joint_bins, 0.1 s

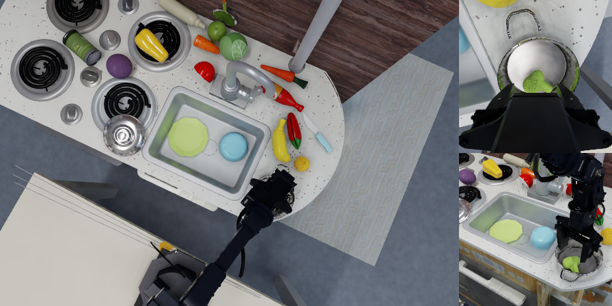R joints -17 12 24 -5 60 0, 265 -93 119, -13 -5 -99, -23 -97 8, 49. Camera 243 -9 905, 10 4 -99, 43 -90 0

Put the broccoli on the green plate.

125 129 130 134 125 121 223
